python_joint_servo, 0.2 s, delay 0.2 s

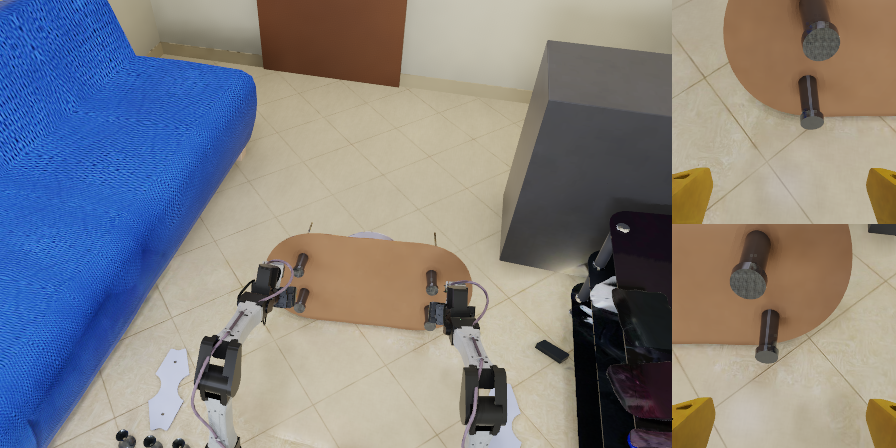R joints 6 102 78 -18 5 3, 500 -274 346, 74 -1 -67, -1 -100 1, 76. L joints -7 104 82 -22 -3 -4, 507 261 353, 73 -2 -68, -2 -100 0, 79. Camera -531 -46 1697, 71 8 -70, 12 -99 0
right.servo_j([0.098, 1.785, 1.359, -0.317, 0.092, 0.061])
right.gripper.move(0.076)
left.servo_j([-0.117, 1.814, 1.434, -0.376, -0.060, -0.070])
left.gripper.move(0.079)

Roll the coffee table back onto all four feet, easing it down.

right.servo_j([0.143, 1.969, 1.446, -0.161, 0.139, 0.093])
right.gripper.move(0.075)
left.servo_j([-0.159, 2.002, 1.552, -0.224, -0.106, -0.091])
left.gripper.move(0.072)
